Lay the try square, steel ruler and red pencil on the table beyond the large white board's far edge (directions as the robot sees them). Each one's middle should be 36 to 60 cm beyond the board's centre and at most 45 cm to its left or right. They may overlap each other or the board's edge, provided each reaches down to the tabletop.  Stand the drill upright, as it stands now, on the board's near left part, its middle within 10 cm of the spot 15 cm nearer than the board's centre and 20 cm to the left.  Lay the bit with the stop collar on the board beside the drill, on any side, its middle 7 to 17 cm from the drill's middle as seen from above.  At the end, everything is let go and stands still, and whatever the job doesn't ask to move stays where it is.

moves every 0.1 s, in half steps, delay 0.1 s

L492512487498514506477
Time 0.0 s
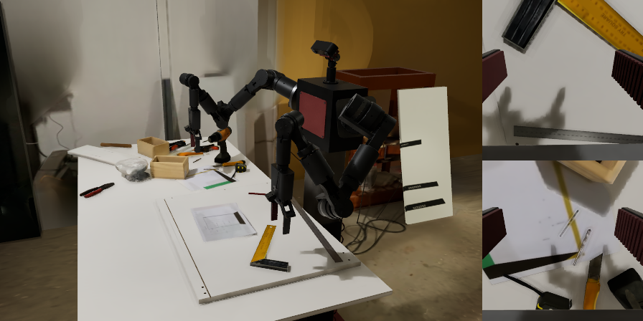C520 R441681776498600501465499594087e475649815 L533682571499600503466497594086e581654558

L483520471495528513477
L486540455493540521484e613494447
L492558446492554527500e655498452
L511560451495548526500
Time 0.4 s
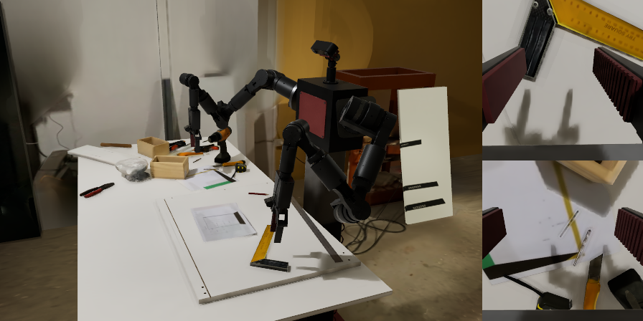C520 R441681776498600501465499594087e475649815 L528688565486599502495498600060e595654553

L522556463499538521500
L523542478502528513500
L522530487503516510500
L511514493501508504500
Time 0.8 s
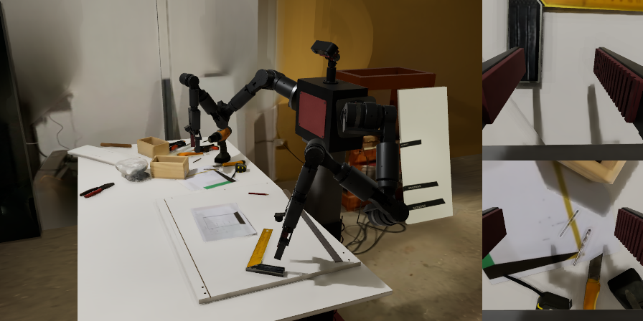C520 R441681776499600501465499594087e475649815 L531699559471596507525500597061e622655552

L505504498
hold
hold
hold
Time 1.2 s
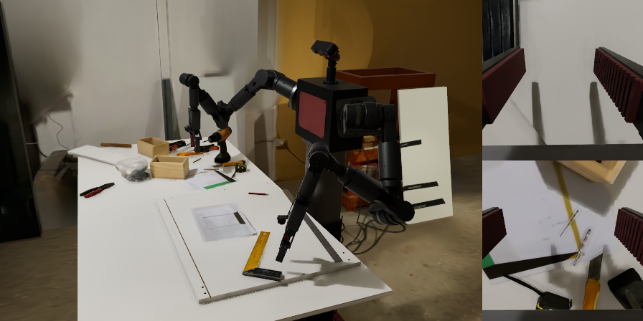C520 R441681776499600501465499594087e475649815 L532700559472596507525500597061e626656553

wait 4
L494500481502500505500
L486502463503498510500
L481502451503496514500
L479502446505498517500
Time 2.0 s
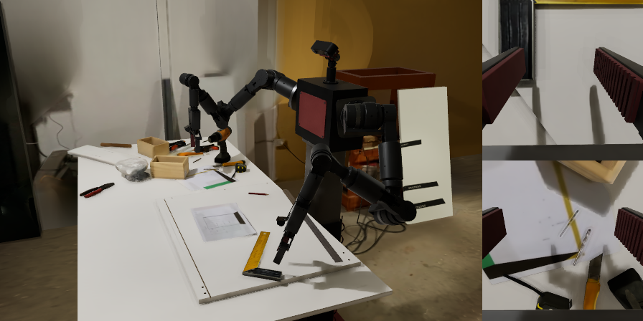C520 R441681776499600501465499594087e475649815 L530699553466594508525501597061e627656553

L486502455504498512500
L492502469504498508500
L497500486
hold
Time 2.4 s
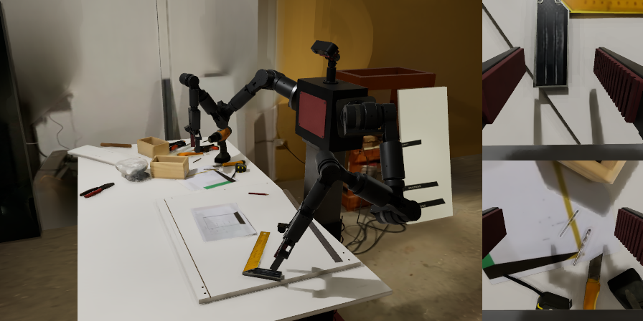C520 R441681776499600501465499594087e475649815 L527699545459591510525501597061e631656555

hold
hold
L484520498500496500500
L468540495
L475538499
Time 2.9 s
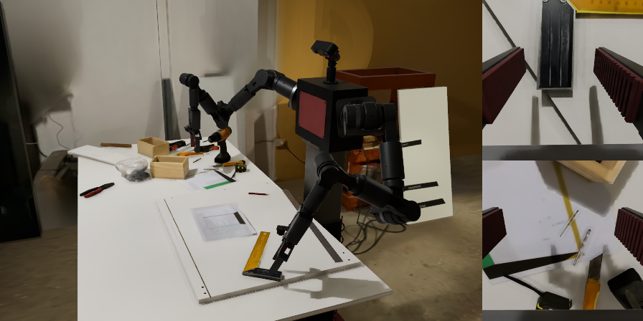C520 R441681776499600501465499594087e475649815 L525702544459591509523501597061e631657555

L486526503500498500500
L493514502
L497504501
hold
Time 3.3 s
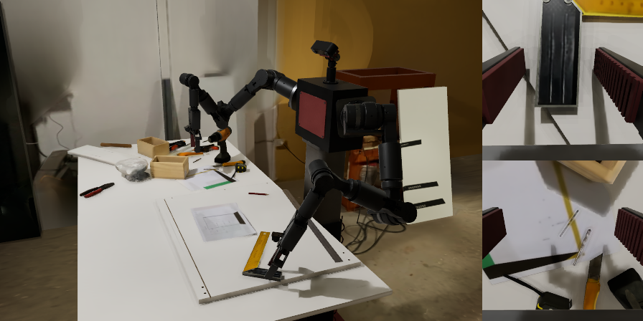C520 R441681776499600501465499594087e475649815 L522706544459591509522501598061e629659557

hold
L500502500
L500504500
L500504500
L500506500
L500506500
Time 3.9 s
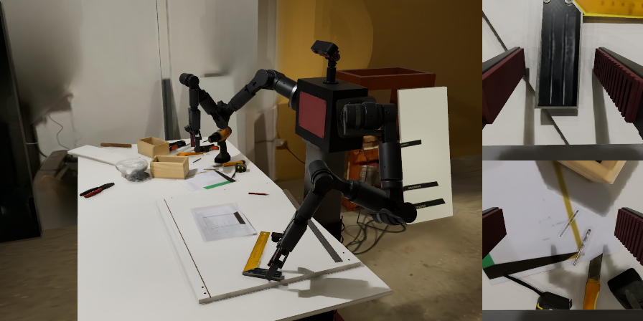C520 R441681776499600501465499594087e475649815 L522707544458590509522501598061e629659557

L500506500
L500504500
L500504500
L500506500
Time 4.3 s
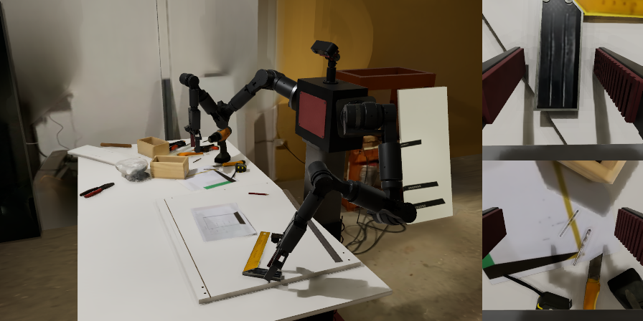C520 R441681776499600501465499594087e475649815 L522708545458590509522501598061e629659558

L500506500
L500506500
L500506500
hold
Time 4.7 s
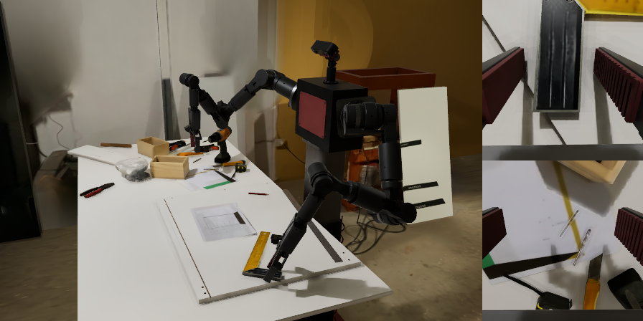C520 R441681776499600501465499594087e475649815 L522709545458590509522501598061e629659558

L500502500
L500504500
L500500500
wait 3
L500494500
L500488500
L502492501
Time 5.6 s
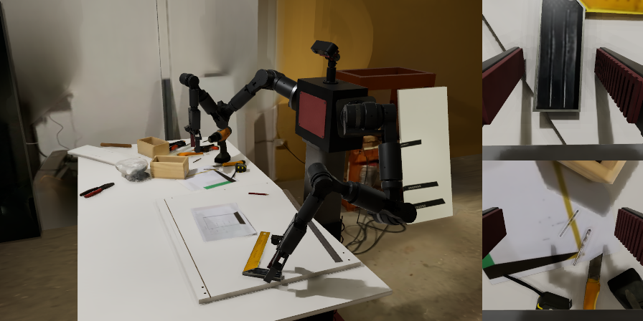C520 R441681776499600501465499594087e475649815 L522709544459591509522500598062e629659558

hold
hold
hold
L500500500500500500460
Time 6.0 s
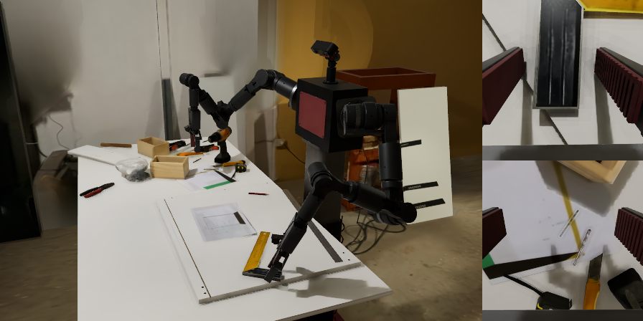C520 R441681776499600501465499594087e475649815 L522709545459591509522500598062e629659558

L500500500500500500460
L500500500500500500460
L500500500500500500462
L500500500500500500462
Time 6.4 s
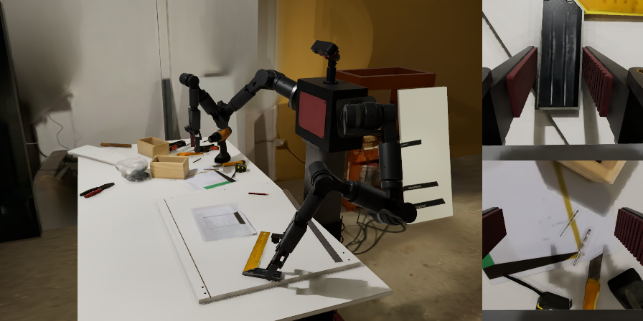C520 R441681776499600501465499594087e475649815 L522708544458590509522501598039e629659558

L500500500500500500462
L500492500
L500484500
L498466499
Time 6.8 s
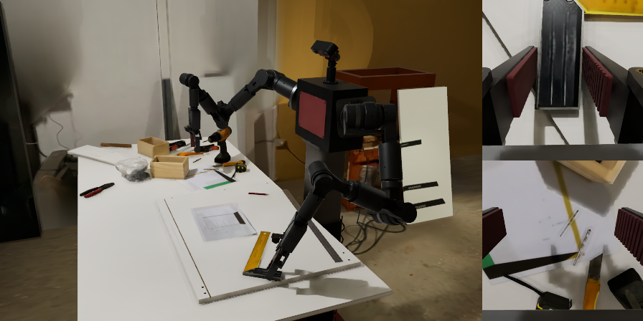C520 R441681776499600501465499594087e475649815 L522707544459591509522500598039e629659557

L498452499
L496456499
L498466499
L498480499
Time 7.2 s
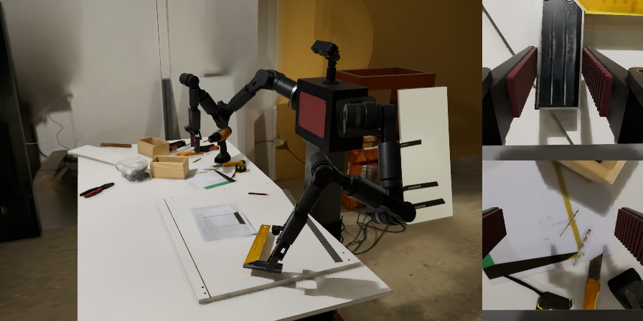C520 R441681776499600501465499594087e475649815 L522699545459591509522500598039e627657554

L498494499
hold
hold
L480486484500494500490
L460474471500490500490
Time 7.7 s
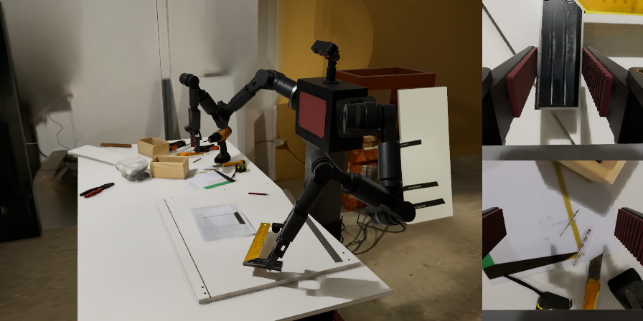C520 R441681776499600501465499594087e475649815 L521698544459591509520500598039e623656552

L427480448499470502490
L406490430499450502490
L399496428497448501490
L398500429498448499490
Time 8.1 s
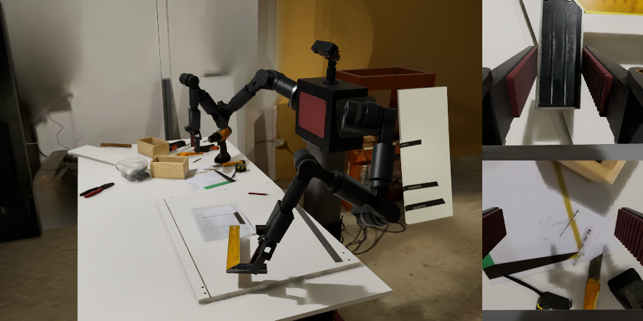C520 R441681776499600501465499594087e475649815 L506695533458591497493499600039e610655550

L398502429498446499490
L397502431499446502490
L399508432499448502490
L400512430498446499490
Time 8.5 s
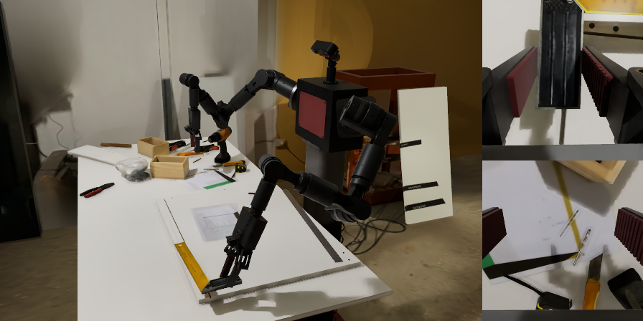C520 R441681776499600501465499594087e475649815 L486697517463591480452500588038e587652552

L400516430498446499490
L395516431499448502490
L413530446500462500490
L430538458498474499490
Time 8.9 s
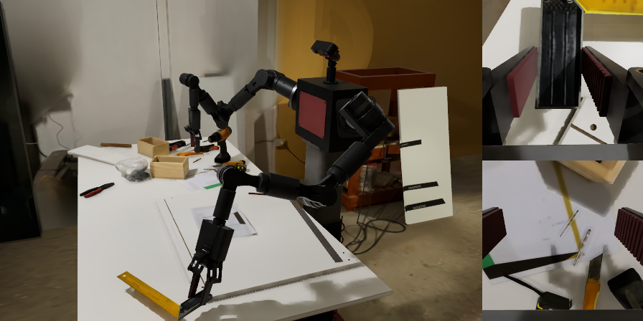C520 R441681776499600501465499594087e475649815 L464702500474590466420500560038e561641558

L454540473500484500490
L468534482
L483526489
L489516494
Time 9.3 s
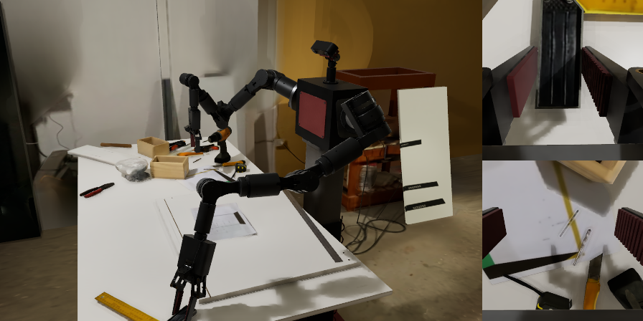C520 R441681776499600501465499594087e475649815 L457710496477591465416500554038e551633562

L494508498
hold
hold
hold
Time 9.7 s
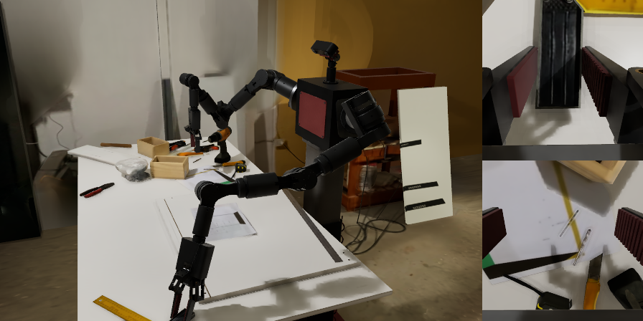C520 R441681776499600501465499594087e475649815 L456711495477591465416500555038e550631563

R511500474500494500460 L500500500500498500519
R525498447500486500460 L501498498500498500519
R542498411500476500465 L503474503500500500518
R556498386500470500484e488484445 L506450508500500500507
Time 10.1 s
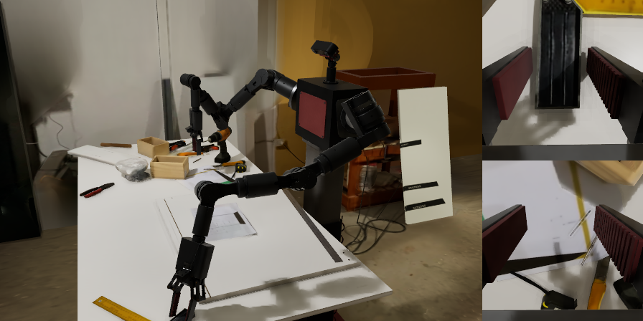C520 R446681765499600501457499590040e475649809 L456710496477591464416500554054e551632562

R567500379498466499500e489480443 L531428513
R572500383500460500500 L562414516
R579502386500462500500 L590428509
R582504389500462500500 L606446506
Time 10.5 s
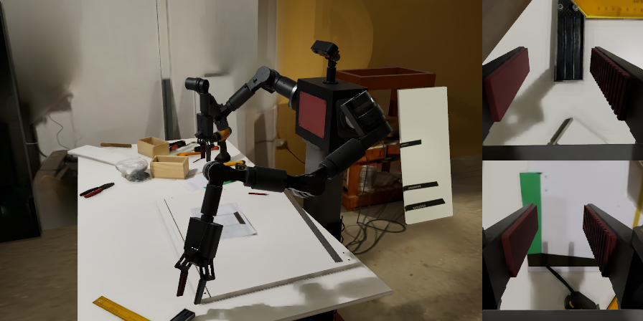C520 R459681744499600500438499578040e474647797 L464695499477590464416500555055e557636558

R590508396500462500500e507484432 L615456505
R597508401498462499500e508480437 L615456505
R604510412501458498500 L600462504
R610514418501460498500 L585466505
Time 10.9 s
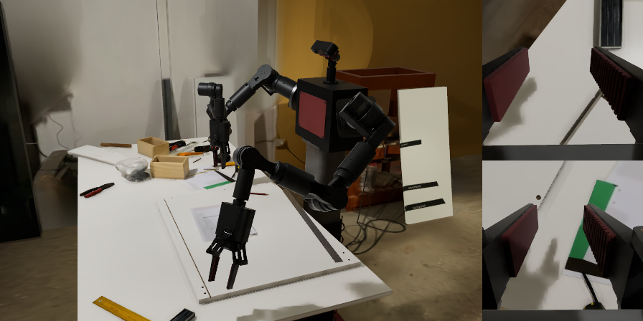C520 R478683722499600500419499558040e477645782 L487685500477590464416500554055e573644552

R617516427500460500500 L560476505
R621518435500460500500e532494439 L542484502
R626520445500460500500e535494444 L521492501
R627522454500460500500 L507498498
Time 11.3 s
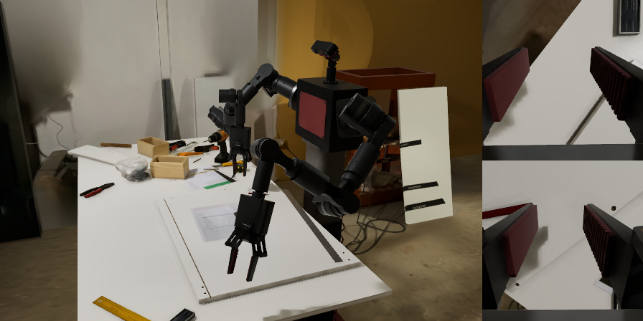C520 R502687708499600500405499532040e485644768 L499680501477590464416500554055e580647549

R632524464501460498500
R633526471501462498500
R635528480500464500500
R636528487500464500500
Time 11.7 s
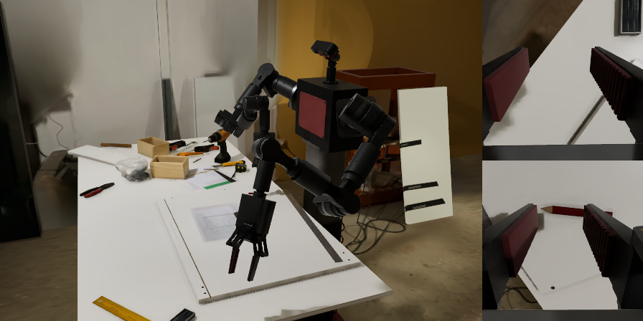C520 R530692701500600500400500505040e495645757 L499680501477590464416500554055e581647549

R618524496500468500500e541492464
R600522500500474500500e530486468
R570516500500480500500
R551510501500486500500
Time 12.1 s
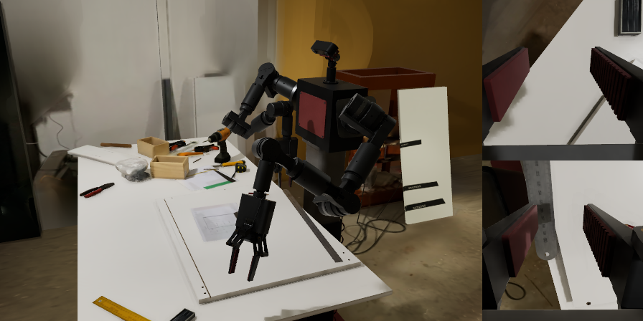C520 R554698699500600500402500482040e505645750 L499680501477590464416500554055e581647549

R525506501500494500500
R506502500e493492495
Re491490497
hold
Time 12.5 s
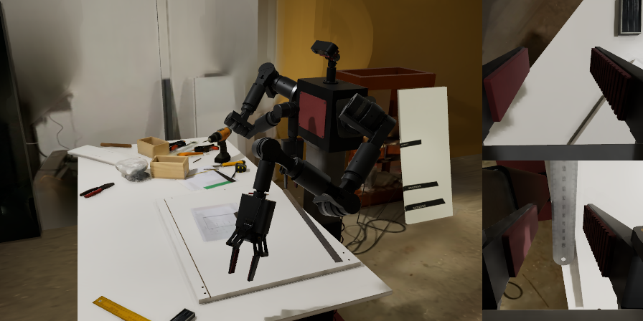C520 R557698699500600499402500479040e506644749 L499680501477590464416500554055e581647549

hold
hold
R500516500500498500500
R498532499
R497540501500496500500
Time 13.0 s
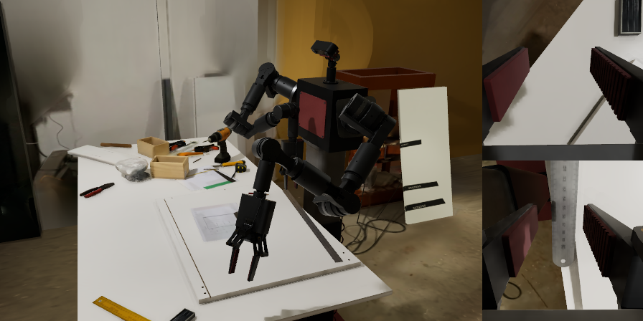C520 R558700699500600499402500478040e506644749 L499680501477590464416500554055e581647549

R497540501e480496510
R497530501e480490503
R496520501502498501500
R497510501
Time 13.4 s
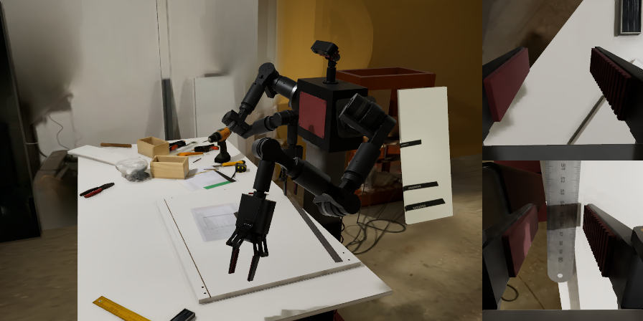C520 R557707699500600499403500477040e503644751 L499680501477590464416500554055e581647549

hold
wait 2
R500502500
R500504500
R500504500
